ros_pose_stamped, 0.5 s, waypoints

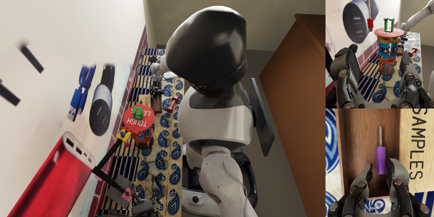R 308 -426 22, 8 59 -80, 97 13 19, 24. L 256 254 374, 37 -92 16, -93 -37 0, 68. Camera 168 380 1055, 5 -57 -82, -100 -9 0
right_pose: {position: {x: 0.3077, y: -0.4257, z: 0.0219}, orientation: {x: -0.603, y: -0.734, z: -0.267, w: 0.164}}
right_gripper: {position: 0.0244}
left_pose: {position: {x: 0.2565, y: 0.2541, z: 0.3743}, orientation: {x: 0.539, y: -0.363, z: 0.629, w: 0.427}}
left_gripper: {position: 0.0677}

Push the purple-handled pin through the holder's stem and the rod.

right_pose: {position: {x: 0.3079, y: -0.4281, z: 0.0283}, orientation: {x: -0.604, y: -0.733, z: -0.267, w: 0.164}}
right_gripper: {position: 0.0000}
left_pose: {position: {x: 0.2564, y: 0.2541, z: 0.3743}, orientation: {x: 0.539, y: -0.363, z: 0.630, w: 0.427}}
left_gripper: {position: 0.0681}
